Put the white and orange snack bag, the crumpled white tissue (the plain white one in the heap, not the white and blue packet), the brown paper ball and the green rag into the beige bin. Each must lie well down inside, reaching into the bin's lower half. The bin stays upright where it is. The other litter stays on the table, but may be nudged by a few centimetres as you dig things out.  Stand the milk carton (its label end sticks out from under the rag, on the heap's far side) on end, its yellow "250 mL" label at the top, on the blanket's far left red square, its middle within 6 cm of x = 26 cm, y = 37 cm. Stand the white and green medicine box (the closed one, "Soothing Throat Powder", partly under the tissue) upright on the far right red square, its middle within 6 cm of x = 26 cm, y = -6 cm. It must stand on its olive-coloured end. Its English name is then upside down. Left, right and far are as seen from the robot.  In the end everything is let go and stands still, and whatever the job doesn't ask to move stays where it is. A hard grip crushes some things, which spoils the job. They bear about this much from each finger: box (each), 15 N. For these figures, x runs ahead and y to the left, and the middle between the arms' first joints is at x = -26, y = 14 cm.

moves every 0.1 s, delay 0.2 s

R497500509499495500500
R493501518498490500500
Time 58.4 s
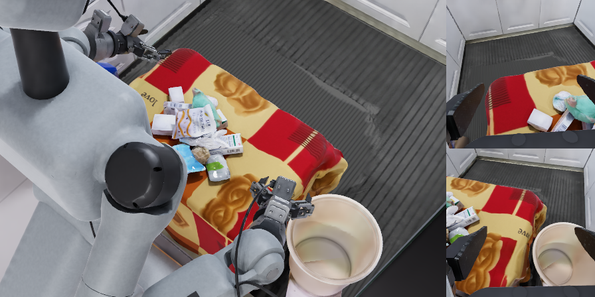C559 R539766381532559574591502460101e443724273 L458763489561558555568499426100e324730422

R491502527497485499500e553497481
R488503532496482500500e566496481
R492503520497489500500
R492503520497489499500
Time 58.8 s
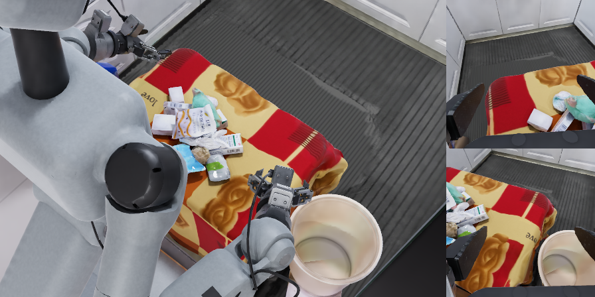C559 R535766391517562577598500478101e457724269 L458763489561558555568499426100e324730422

R488505525496484498500e558494495
R486503531496481496500e571490497
R484506528495481496500
R482505527495481495500
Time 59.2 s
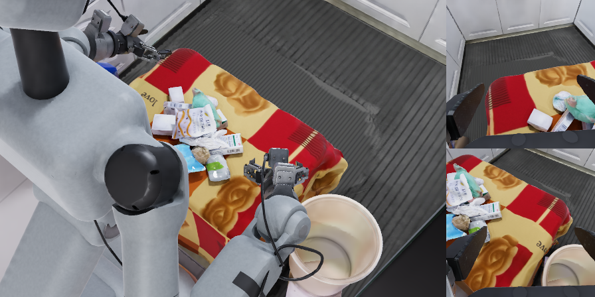C559 R530766400504565576600496499101e479722267 L458763489561558555568499426100e324730422

R484505525495482494500
R483506524495482494500
R482506523495482493500e562478519
R482506521495483492500e560474521
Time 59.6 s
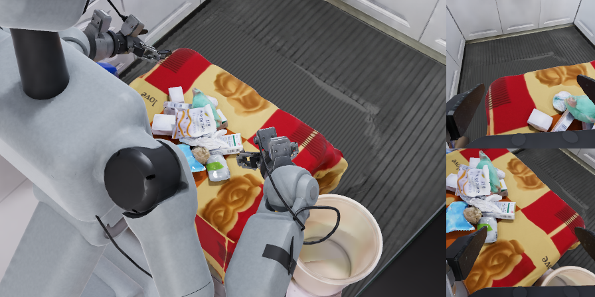C559 R522768411489570570596489526101e504718272 L458763489561558555568499426100e324730422

R481506519496483491500
R481506518496483490500
R480506517496483490500
R480505517497483490500
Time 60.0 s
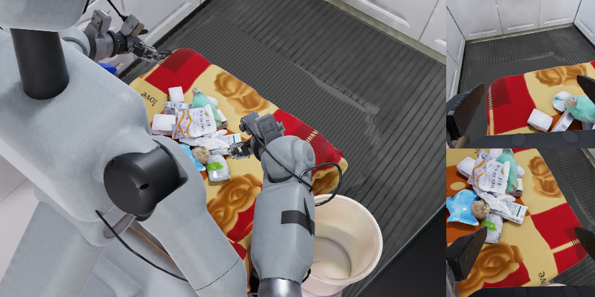C559 R514770419482576562585480549101e524712281 L458763489561558555568499426100e324730422

R480505516497483490500e523510535
R479505516497484489500e519513536
R479504516497484489500
R476503514498484489500
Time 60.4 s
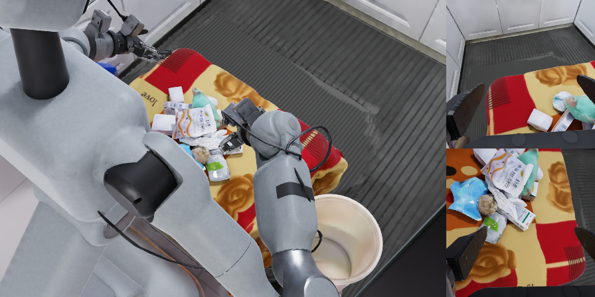C559 R507773425481582554567471569101e533715295 L458763489561558555568499426100e324730422

R477503514498484488500
R475504512498484488500
R473503512499484489500
R473503510498484489500e504514539
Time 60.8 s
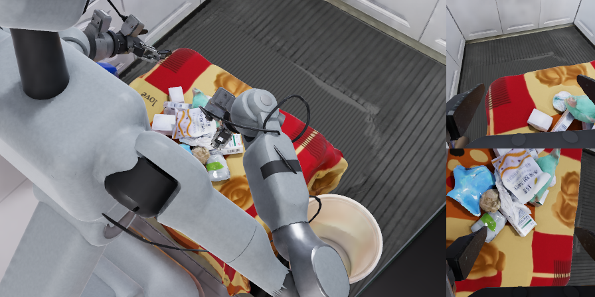C559 R498776430485587546544464582101e538721310 L458763489561558555568499426100e324730422

R473503511498484488500e503514542
R482500508500490493500
R485501505500491494500
R486503505499490492500
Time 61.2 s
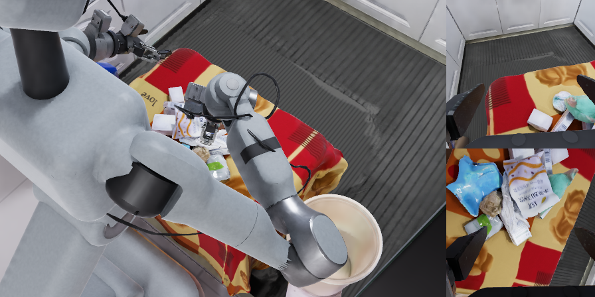C559 R490777433489590542522461590101e540725325 L458763489561558555568499426100e324730422

R482502506499490493500
R491501504499494496500
R494501503499495497500
R495502504499495496500
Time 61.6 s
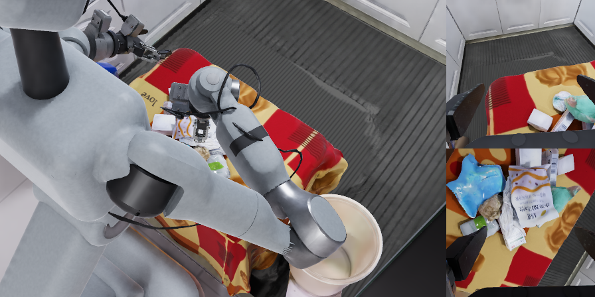C559 R485778435493592540508461592101e541726333 L458763489561558555568499426100e324730422

R493503504499496496500
R494503504500496497500
R495503503500496497500e505493513
R496502503499496496500e506491515
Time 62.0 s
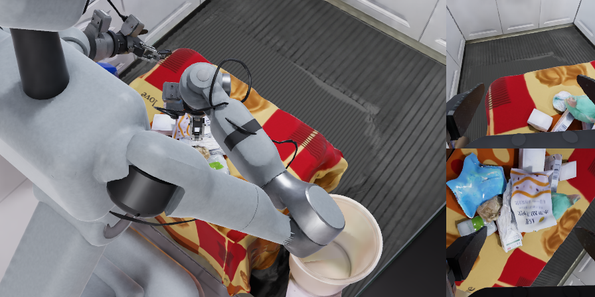C559 R482779436494592539500461592101e541726339 L458763489561558555568499426100e324730422

R496501503499496496500
R498501503
R500502501
R502501501
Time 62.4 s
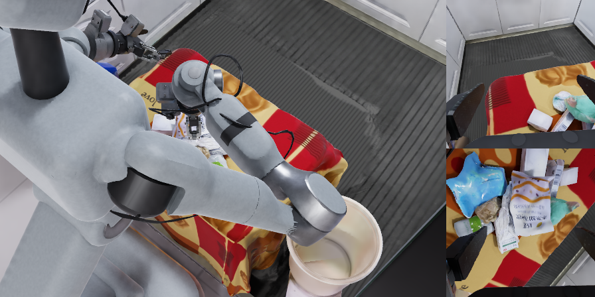C559 R480779437496593538494462592101e542725343 L458763489561558555568499426100e324730422

R501501500
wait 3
R498511507
R495521512501501500500
R492530514501502500500
R492533514
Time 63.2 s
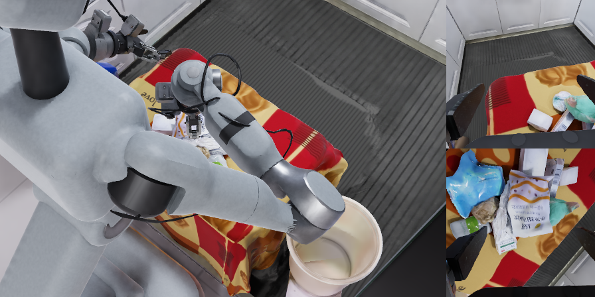C559 R480783440497592539494461592101e541726345 L458763489561558555568499426100e324730422

R492532513500501501500
R496533513
R498535512e481521499
R499529509e482520498
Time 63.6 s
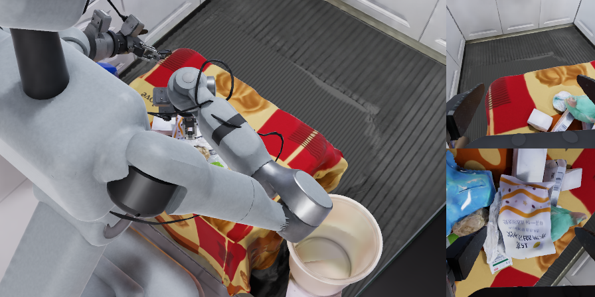C559 R477795446497591540496460591101e536732347 L458763489561558555568499426100e324730422

R499522506
R500518507
R500511504500501500493
R500505500500501500493e495505498
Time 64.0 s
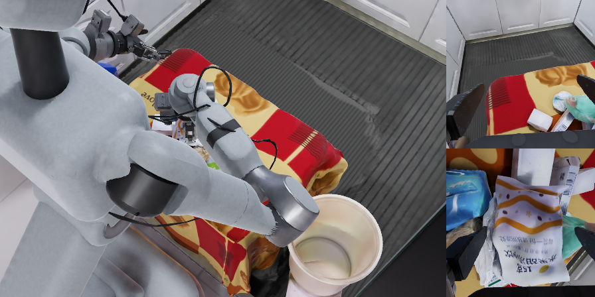C559 R477804450497592540496460592101e531737347 L458763489561558555568499426100e324730422

R499501500500500500486e496504498
R499500500500500500486
R500500500500500500486
R499500499500500500486
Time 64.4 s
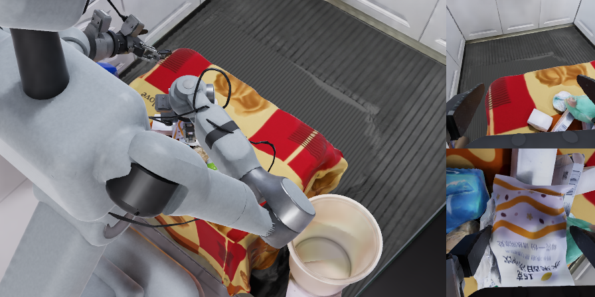C559 R477805450498592540496460592086e530739347 L458763489561558555568499426100e324730422

R499500499500500500486
R499500500500500500486
R499500499500500500486
R499500499500500500493
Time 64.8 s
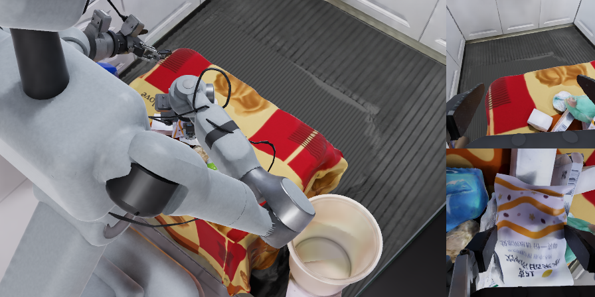C559 R477805451498592540496460592076e530739347 L458763489561558555568499426100e324730422

R499500500500500500493
R499491500500500500493
R499481500
R502466500
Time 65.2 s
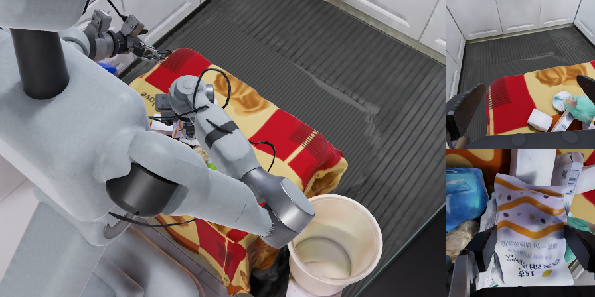C559 R477805450498592539497461592076e530738347 L458763489561558555568499426100e324730422

R506456501
R518453496e514486493
R527454490e518482484
R520472493
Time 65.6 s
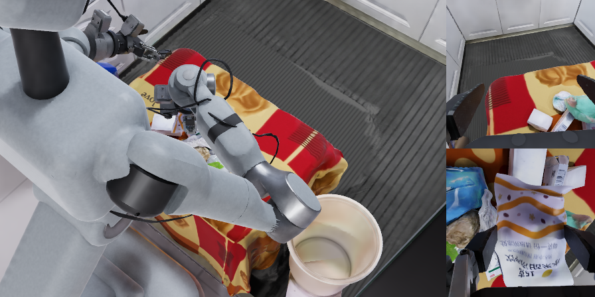C559 R479791448498592538496461592076e533735347 L458763489561558555568499426100e324730422

R507487501
R499497501
R499497501
R499497501
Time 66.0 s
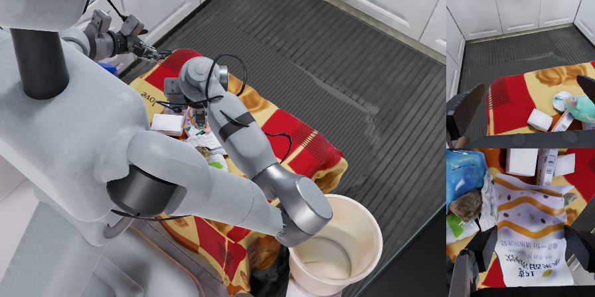C559 R485785446498592539497461592076e537732344 L458763489561558555568499426100e324730422

R500498501
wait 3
R513499497498501501490
R527498493495501502490
R539498493494503501490
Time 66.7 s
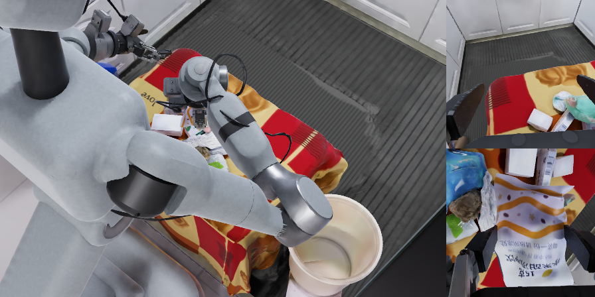C559 R485784445497592539496461592076e538730343 L458763489561558555568499426100e324730422

R542500494494504501490e517477491
R541500493494503502490e519474492
R532500496496502500490
R530501496496503500490
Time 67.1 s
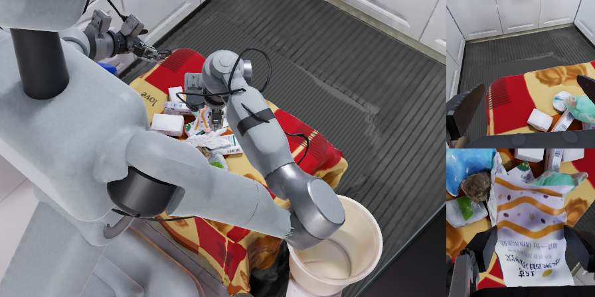C559 R498783442494595531499469595076e542724340 L458763489561558555568499426100e324730422

R532501493494503502490
R543500492493504501490e515473495
R530500496496503500490e515472498
R532500495496502500490
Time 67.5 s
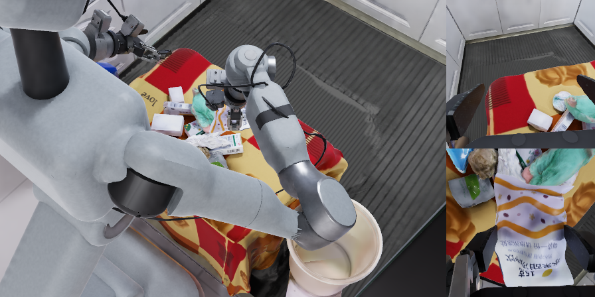C559 R509782439492597525502476597076e546718338 L458763489561558555568499426100e324730422

R533501492494502502490
R544500492493504501490
R530499496496503500490e509478500
R529500495496503501490e510475500
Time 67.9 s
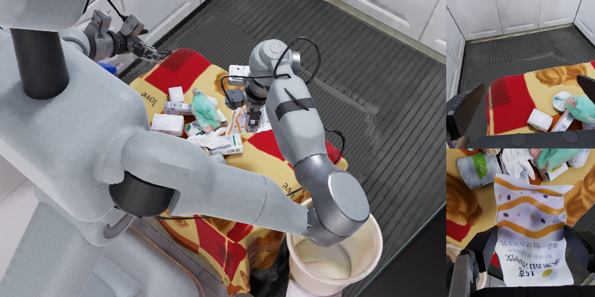C559 R521782436491598518503482598076e550710337 L458763489561558555568499426100e324730422

R536501490494502501490
R544501489493504501490
R529501494496504501490
R528503493496503501490e506481501
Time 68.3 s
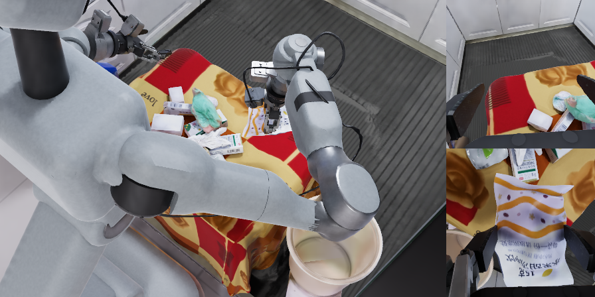C559 R532781433489599512505489599076e553703337 L458763489561558555568499426100e324730422

R532505488494503501490e507478502
R544505485493504500490
R528504490496503500490
R526508488496504500490
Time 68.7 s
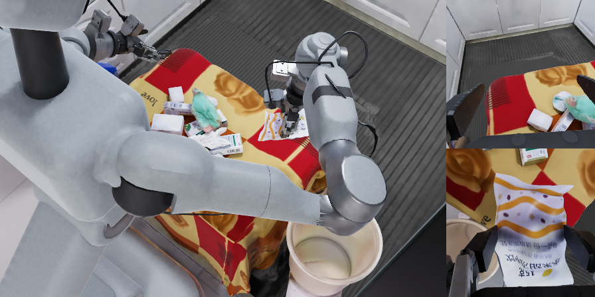C559 R543782430488599505508495600076e555698338 L458763489561558555568499426100e324730422

R528511483494504501490e503487502
R534514479493505501490e504484503
R527509486496503500490
R523512485496504500490
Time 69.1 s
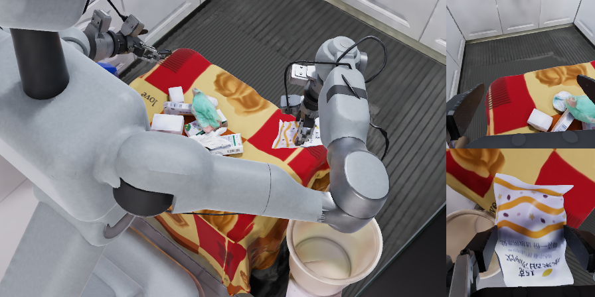C559 R553786424486599499512502599076e555695338 L458763489561558555568499426100e324730422

R523516481496504500490
R526521475495505501490e501493500
R519515481496504501490e502489502
R520515481496504499490
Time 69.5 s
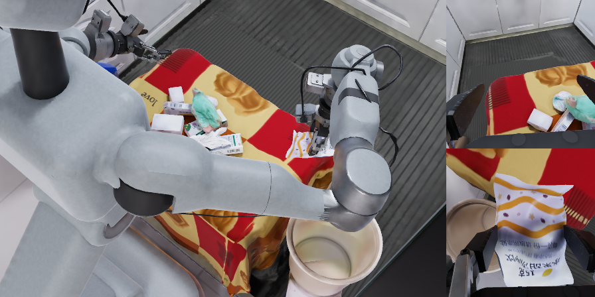C559 R560791418484599496515507599076e556693338 L458763489561558555568499426100e324730422

R519519480496504499490
R520525473495504500490
R514518480496503500490
R514517480497504499490e501496500
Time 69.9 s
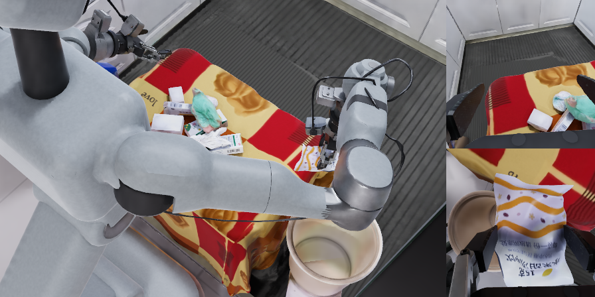C559 R566798411484598491519512598076e556692338 L458763489561558555568499426100e324730422

R515521478497504499490e501496501
R519525470495504499490
R514517480496504500490
R513518480497504500490
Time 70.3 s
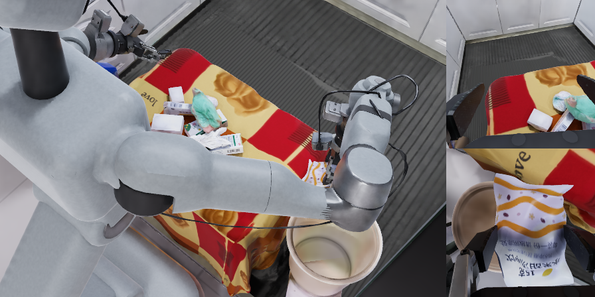C559 R571805403485598488523515596076e556692338 L458763489561558555568499426100e324730422

R514522479497503500490
R516527472496504500490
R512519481497503499490
R510520483497503499490e500502505
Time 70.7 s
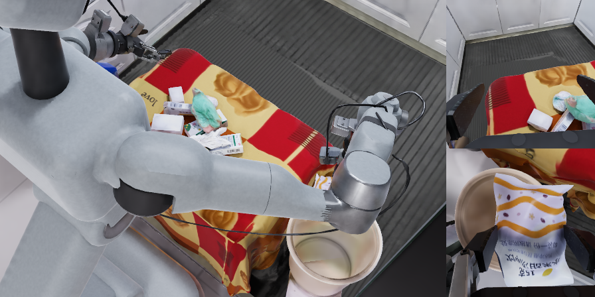C559 R576813395484598485527519595076e555694338 L458763489561558555568499426100e324730422

R511525482498504499490e499505506
R515530474497504498490
R511520481498503499490
R507523485499503499490
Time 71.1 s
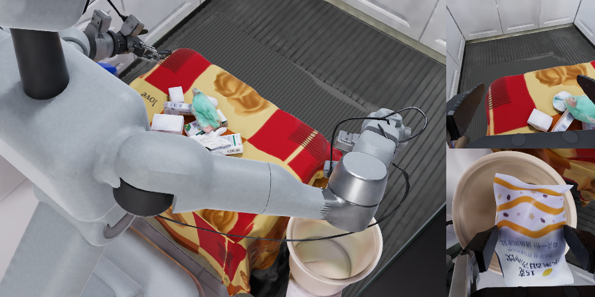C559 R580822389484597484531520593076e555697339 L458763489561558555568499426100e324730422

R507529487501503497490
R507535480500504497490
R505523483499503499490
R504523487500502498490
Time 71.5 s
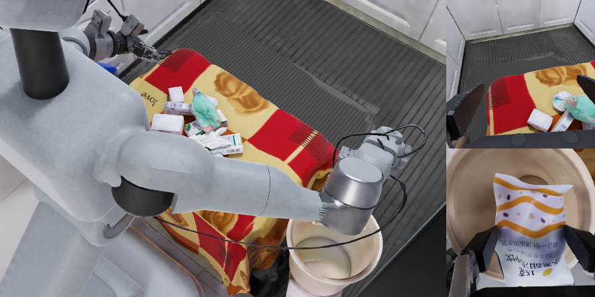C559 R582832384486598486535518592076e554701339 L458763489561558555568499426100e324730422

R504530491502503496490
R502538486502503496490
R502525487
R501525489501502498490
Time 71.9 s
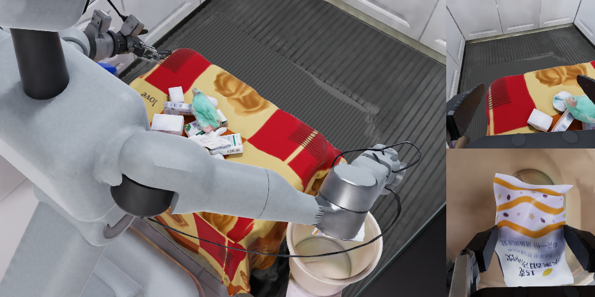C559 R582843381489599490538514591076e552706339 L458763489561558555568499426100e324730422

R501531494504502496490
R498539490504502496490e489524494
R499525489501502497490e491518495
R499525493502503497490
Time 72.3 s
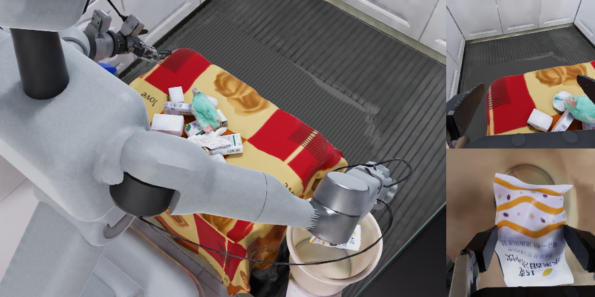C559 R582855379494600495540507591076e549712338 L458763489561558555568499426100e324730422

R501531496505503496490
R497539490504502496490
R499526488501502497490
R500524491502502497490
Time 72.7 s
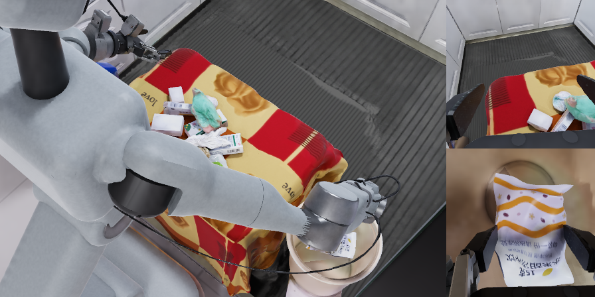C559 R581867378498600501543500590075e545719338 L458763489561558555568499426100e324730422

R502526494503502496490
R498528490502502497490
R500523491502501497490
R503516492
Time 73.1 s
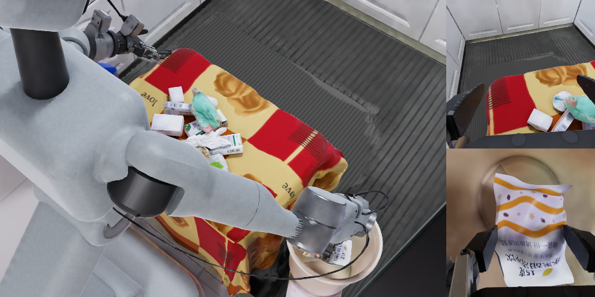C559 R579876377502600506545494589075e541726340 L458763489561558555568499426100e324730422

R503513493
R504512496
R504511496500501499490
R505508494
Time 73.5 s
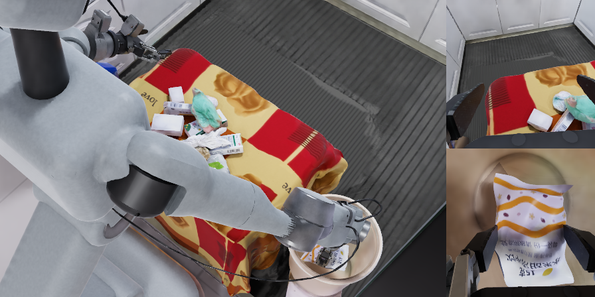C559 R579882377503600508544492589075e537731342 L458763489561558555568499426100e324730422

R504507494
R503507496
R503508497
R504507496
